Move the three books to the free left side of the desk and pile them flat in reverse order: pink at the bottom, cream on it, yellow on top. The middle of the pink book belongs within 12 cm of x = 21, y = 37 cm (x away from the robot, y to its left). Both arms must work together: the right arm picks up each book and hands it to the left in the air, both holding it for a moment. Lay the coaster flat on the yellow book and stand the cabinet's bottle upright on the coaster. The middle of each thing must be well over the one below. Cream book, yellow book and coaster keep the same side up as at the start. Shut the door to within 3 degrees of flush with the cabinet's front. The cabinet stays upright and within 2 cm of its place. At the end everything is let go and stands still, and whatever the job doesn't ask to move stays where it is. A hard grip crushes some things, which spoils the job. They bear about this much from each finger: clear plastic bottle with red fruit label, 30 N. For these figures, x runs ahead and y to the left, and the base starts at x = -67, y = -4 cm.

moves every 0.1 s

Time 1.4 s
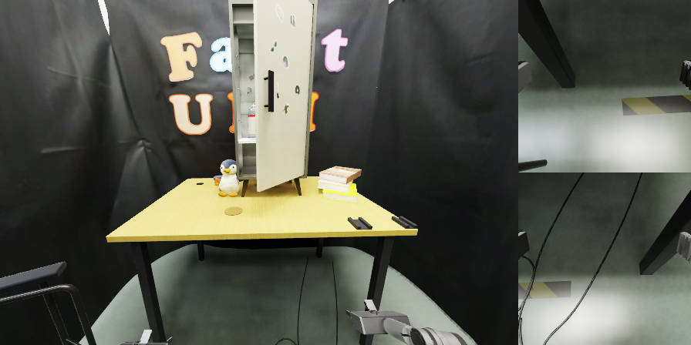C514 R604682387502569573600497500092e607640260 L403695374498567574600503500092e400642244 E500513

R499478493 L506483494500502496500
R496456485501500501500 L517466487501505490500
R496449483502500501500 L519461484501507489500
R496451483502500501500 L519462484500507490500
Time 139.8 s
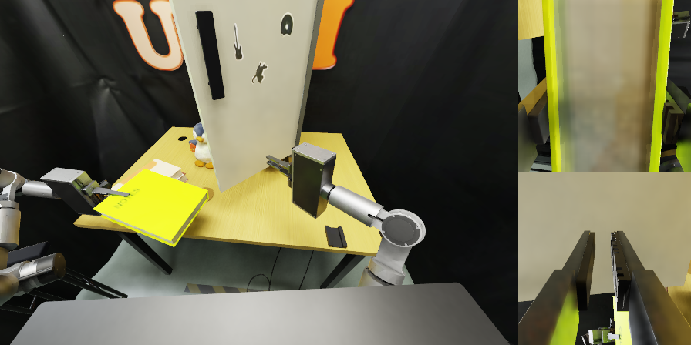C542 R502572345438515577509599488010e543620249 L400597328599514496514401500040e357603275 E498542

R491495508499505499500e501500508 L495501504500495501490
R491494508500505500500e505502511 L496500504500494500490
R492494509500505499500 L496500504500494500490
R491494509500505499500 L496501504500495500490
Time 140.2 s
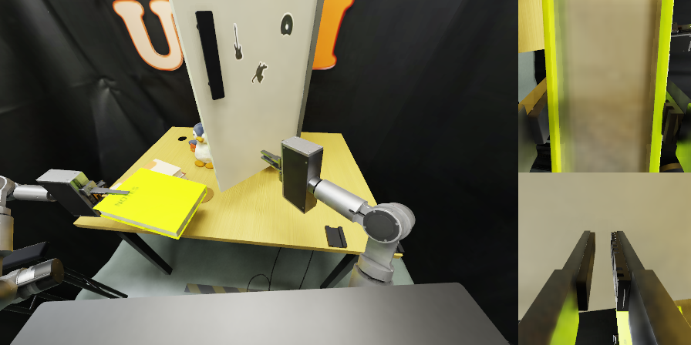C542 R498570349444516581509599487010e542619252 L399597330599514504514401501040e356605272 E498542

R491494509500506500500e499497509 L496501504500495500490
R491495508499506500500e501498514 L496500504499494501490
R492494508500505499500 L496500503499495501490
R495496505 L493501506500491501490
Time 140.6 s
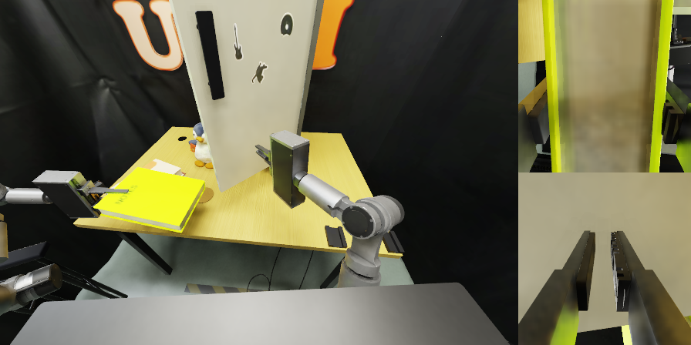C542 R494568352450517585508599486010e541618255 L397597332598515513515401503040e356608268 E498542

R498498501e507502513 L490501510500486501490
Re512504516 L491502509500488501490
L492502508500489501490
L491501510500486501490
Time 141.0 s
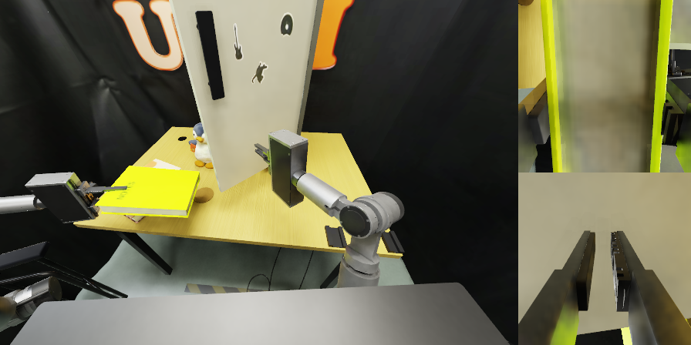C542 R494567353451516586508599486010e544619259 L393598336593517532516401505039e358613262 E498542

L491501509500488501490
Re510502514 L491502509500488501490
Re512503516 L490502510500486501490
L492502509500488501490
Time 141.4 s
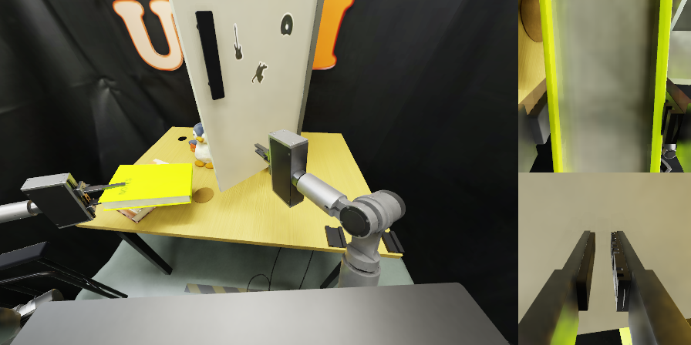C542 R494567353451516586508599486010e545619261 L389598341585518549516402508039e361618256 E498542

L491501509500488501490
L490501510500486501490
L491501509500488501490
Re508501511 L491501509500487501490
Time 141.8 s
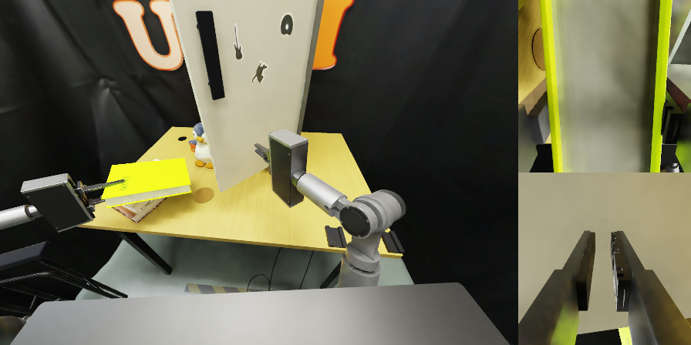C542 R494567353451516586508599486010e546619262 L386599345574519564515402511039e366622252 E498542

Re508501511 L490501510500486501490
L491502508500488501490
L491501508500488501490
L489501510500486501490
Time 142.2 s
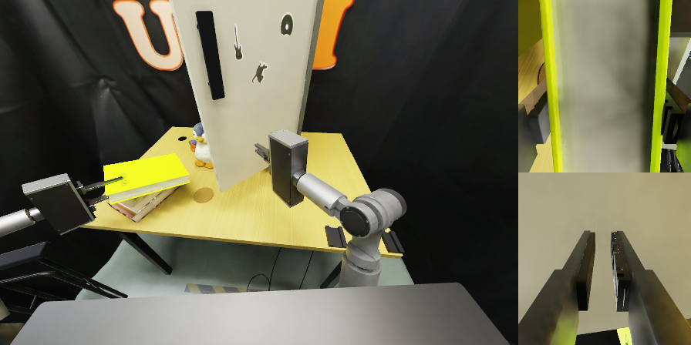C542 R494567353451516586508599486010e548620264 L381599349560520578514402514039e373626249 E498542

L491501509500488500490
L491501509500488501490
Re505500508 L490501510500486501490
Re505500508 L491501508500488501490
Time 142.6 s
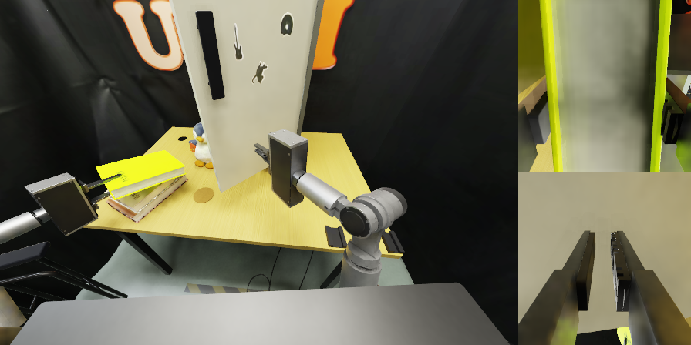C542 R494567353451516586508599486010e549620265 L377600353544521588512402517039e381630248 E498542

L491501508500488501490
L489500510500486501490
L490500509500488501490
L493504508500490501490
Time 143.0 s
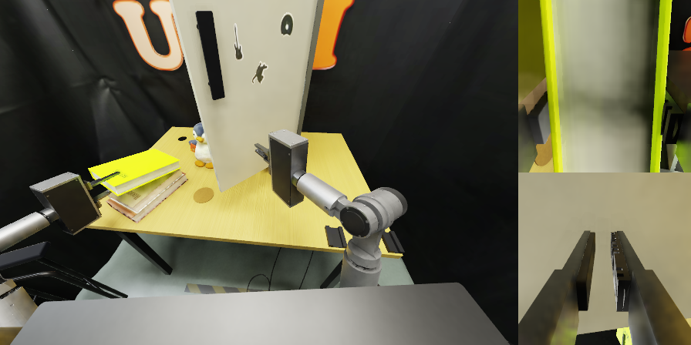C542 R494567353451516586508599486010e549620266 L373601356526521594510402519039e390632248 E498542

L492508507500490501490
L495506504500493500490
L498507501
L500511501
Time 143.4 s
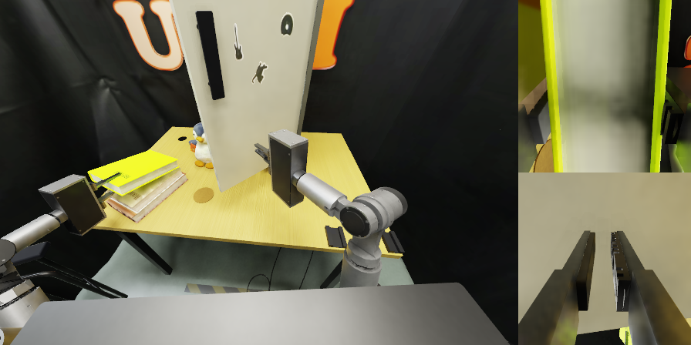C542 R494567353451516586508599486010e549620266 L372605358519521596509402520039e397633248 E498542

L499514500
Re503499505 L499508500
Re504499506 L501503502495500503540
L502503504490500506540
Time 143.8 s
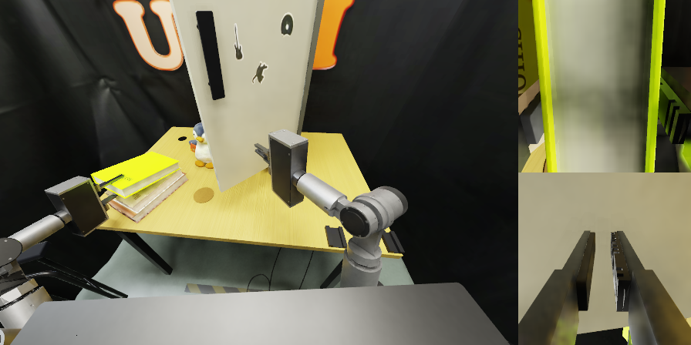C542 R494567353451516586508599486010e550620267 L372607359518526595512404524051e396633249 E498542

L501503505488500506540
L501501506488500506534
L500501506489500507520
L500501505489500507507
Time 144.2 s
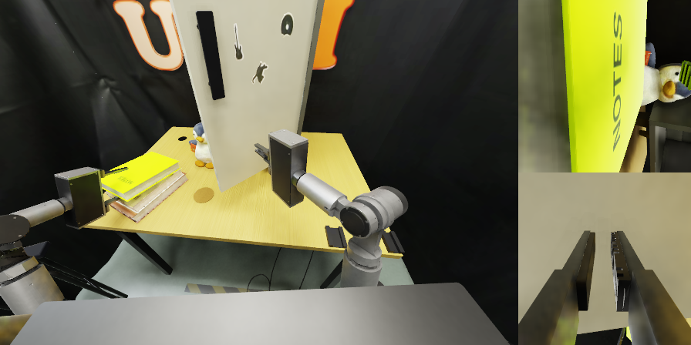C542 R494567353451516586508599486010e550620267 L373608361516544589519411541091e390629258 E498542

L497500497494499504500
L494499490
L492501488
L492501487
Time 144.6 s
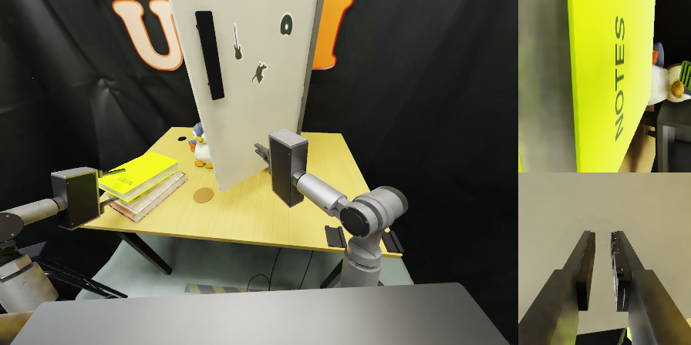C542 R494567353451516586508599486010e550620267 L372608357515547587521412543092e387628259 E498542

L493501487
L493500488e500500498
L493500488e500500499
L493500487
